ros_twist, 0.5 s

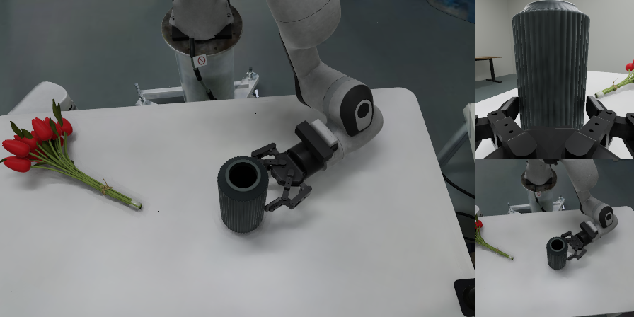R 580 108 84, 51 -86 0, -86 -51 0, 85. Camera 921 53 873, -47 3 -88, 6 100 0

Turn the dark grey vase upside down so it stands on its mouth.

twist: {linear: {x: -0.001, y: 0.000, z: 0.001}, angular: {x: -0.01, y: 0.00, z: 0.00}}
gripper: {position: 0.085}
